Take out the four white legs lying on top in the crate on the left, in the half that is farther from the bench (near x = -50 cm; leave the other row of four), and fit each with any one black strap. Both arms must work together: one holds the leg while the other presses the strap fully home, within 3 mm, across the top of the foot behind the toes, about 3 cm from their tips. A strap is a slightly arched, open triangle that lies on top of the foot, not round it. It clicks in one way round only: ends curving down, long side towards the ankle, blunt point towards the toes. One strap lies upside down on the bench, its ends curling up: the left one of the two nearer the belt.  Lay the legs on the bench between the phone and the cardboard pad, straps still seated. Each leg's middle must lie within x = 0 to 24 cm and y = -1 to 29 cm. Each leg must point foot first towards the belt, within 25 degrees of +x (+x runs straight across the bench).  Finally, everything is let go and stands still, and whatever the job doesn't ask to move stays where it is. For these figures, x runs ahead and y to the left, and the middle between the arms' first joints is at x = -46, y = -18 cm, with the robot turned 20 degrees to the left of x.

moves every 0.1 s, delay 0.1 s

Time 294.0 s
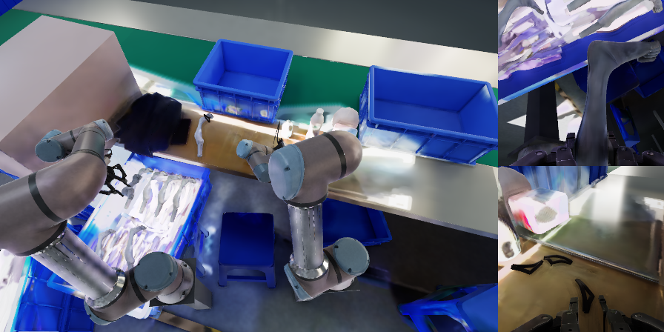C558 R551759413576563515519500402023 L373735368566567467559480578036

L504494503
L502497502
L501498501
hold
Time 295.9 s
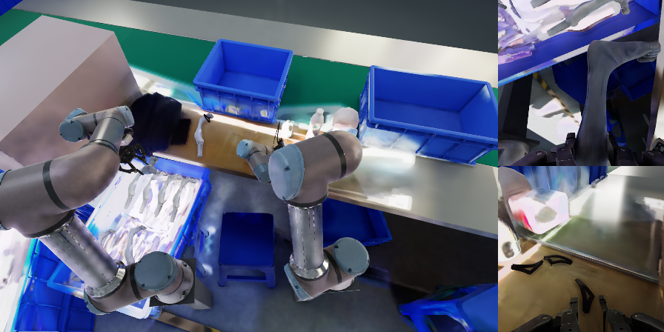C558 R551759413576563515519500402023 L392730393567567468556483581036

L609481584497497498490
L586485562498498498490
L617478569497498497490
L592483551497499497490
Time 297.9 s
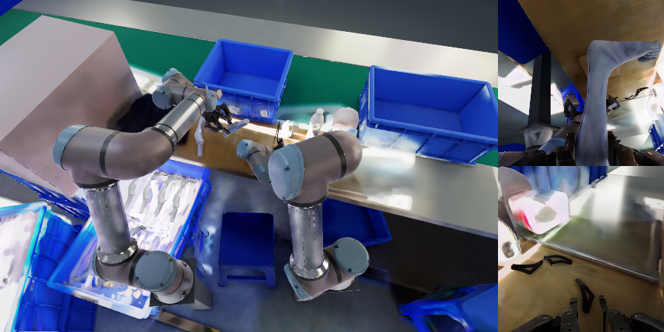C558 R551759413576563515519500402023 L478713429573556462553487584036

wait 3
R501500500
R502501500
R503501501
R503501501
R504502501500499499500
R504502501
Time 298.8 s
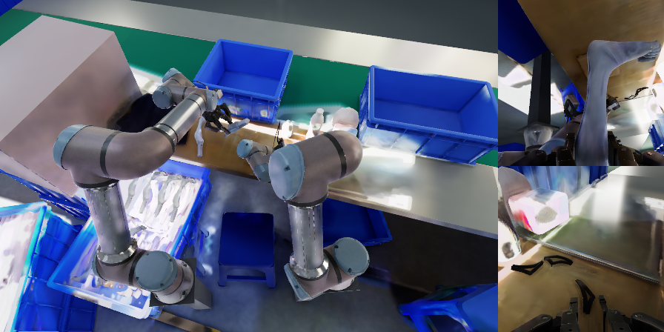C558 R552759414576563515519500402023 L478713429573556462553487584036

R504502500
R504503500
R505503500
R504503500
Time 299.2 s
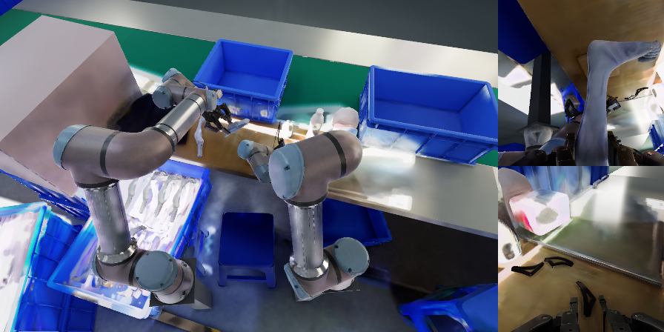C558 R553760414576563516520500402023 L478713429573556462553487584036

R504503500
R504503500
R504503500
R504503500
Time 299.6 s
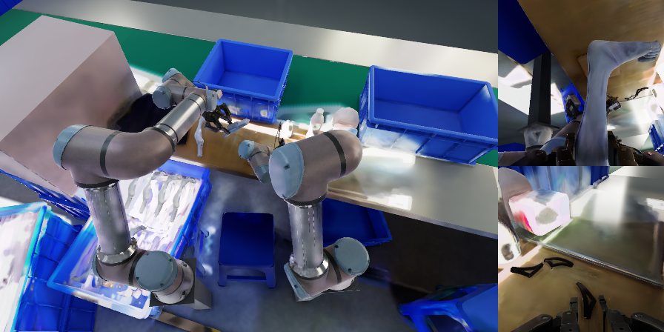C558 R553760414576563516520500402023 L478713429573556462553488584036

R504503501
R504503501499499500500
R505503501
R505503500
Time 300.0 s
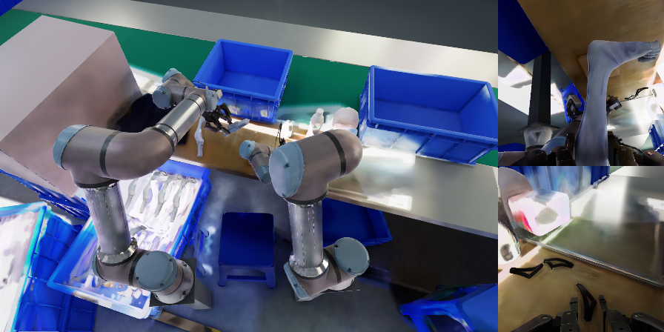C558 R554760414576563516520500402023 L478713429573556462553487584036

R505503500
R504502500
R503503500
R503504500
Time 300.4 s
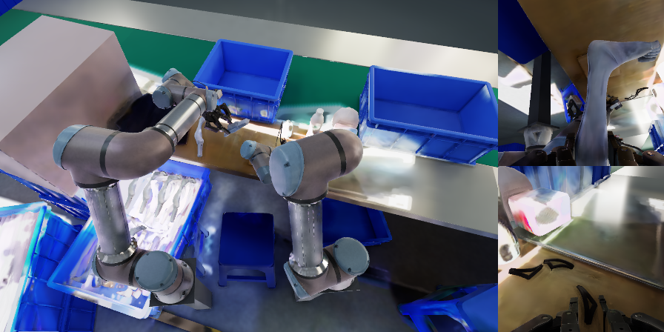C558 R555761415576563516521500402023 L478713429573556462553487584036

R502504500
R502505500
R502505500
R502505500
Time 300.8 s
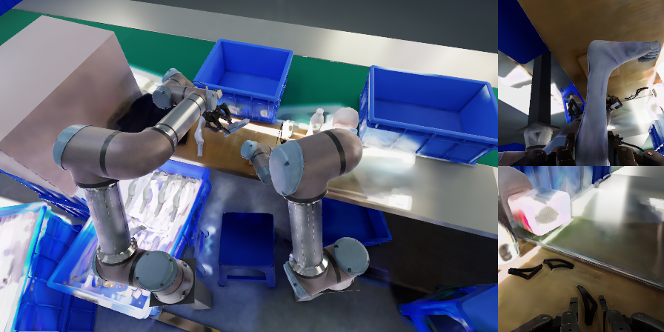C558 R556761415576563516521500402023 L478713429573556462553487584036

R502505499
R503505499
R503505499
R503505500
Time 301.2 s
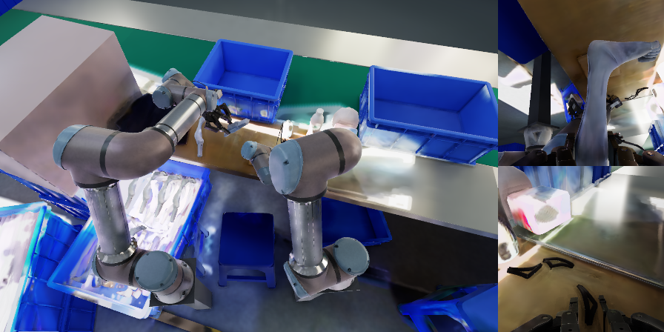C558 R556762415576563516521500402023 L478713429573556462553487584036

R502506500
R501506500
R501506499
R501506499
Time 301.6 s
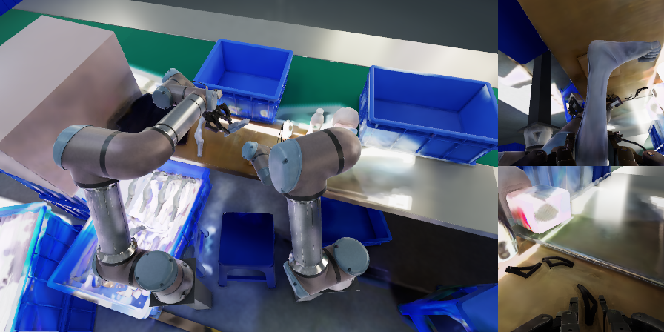C558 R556763415576563516521500402023 L478713429573556462553487584036

R501505499
R501505499
R501504499
R501505499
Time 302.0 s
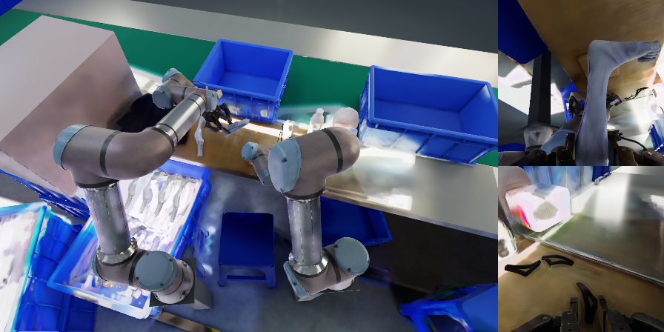C558 R556764415576563516521500402023 L478713429573556462553487584036

R501505499
R501505499
R500505499
R500500500
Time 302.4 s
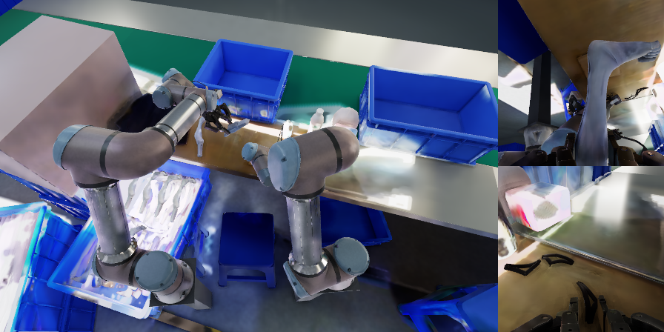C558 R556764415576563516521500402023 L478713429573556462553487584036

hold
R500499500
R500498500
R499497500
